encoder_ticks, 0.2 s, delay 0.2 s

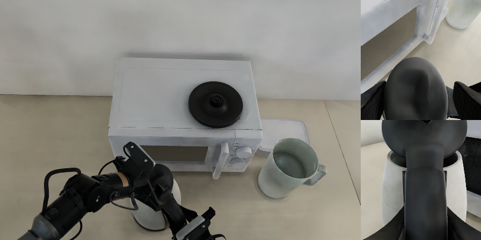R joints 65 90 -17 33 -58 -11, 229 -21 167, 76 60 -25, 62 -78 -1, 30. L joints -38 81 -64 -20 37 23, 287 24 260, 40 -56 -73, -76 -65 8, 69. Camera -2 -1 981, 54 -5 -84, -2 -100 4
2788,3073,1854,2419,1385,1920,30,1613,2971,1324,1816,2464,2307,69

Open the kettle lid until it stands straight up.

2788,3073,1855,2419,1385,1921,0,1514,2951,1248,1938,2530,2122,64
